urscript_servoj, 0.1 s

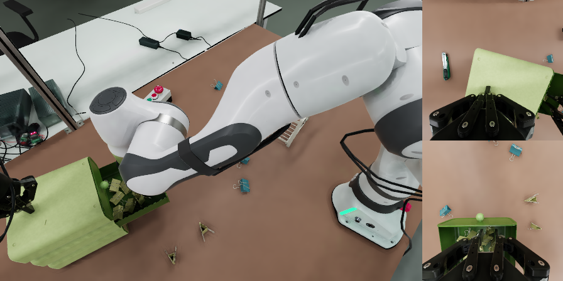R joints 56 31 -16 -98 11 127 142, 485 -63 135, 0 0 -100, -96 26 0, 33. L joints -16 24 -18 -92 7 116 -34, 582 196 234, 0 -1 -100, -1 -100 1, 0. Camera 153 3 780, 40 -39 -83, -70 -72 0
servoj([0.9800, 0.5362, -0.2715, -1.7032, 0.1872, 2.2156, 2.4795]) # right
rq_move(159) # right
servoj([-0.2819, 0.4262, -0.3113, -1.6127, 0.1234, 2.0192, -0.5904]) # left
rq_move(254) # left

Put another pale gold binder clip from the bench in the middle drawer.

servoj([1.0077, 0.4287, -0.2752, -1.7665, 0.1483, 2.1695, 2.4974]) # right
rq_move(122) # right
servoj([-0.2817, 0.4366, -0.3103, -1.6201, 0.1244, 2.0337, -0.5898]) # left
rq_move(255) # left
